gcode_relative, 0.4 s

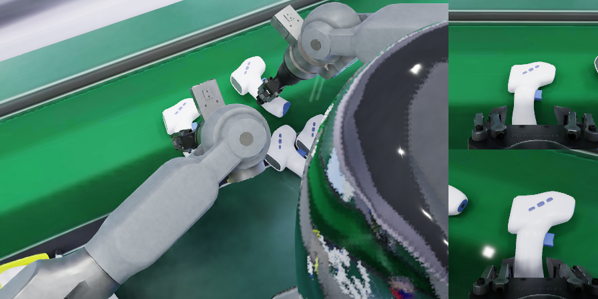R 622 -206 27, 36 17 -92, 40 -92 -2, 41. L 555 -32 74, 63 3 -77, 9 -100 4, 63. Camera -45 121 971, 51 -18 -84, -33 -94 0

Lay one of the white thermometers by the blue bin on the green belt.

T1 G91 G1 X7.6 Y-4.2 Z-11.2 A-0.1 B-0.1 C0.1 S0.0
T2 G91 G1 X-1.5 Y-8.2 Z-4.2 A0.0 B1.1 C1.1 S62.4
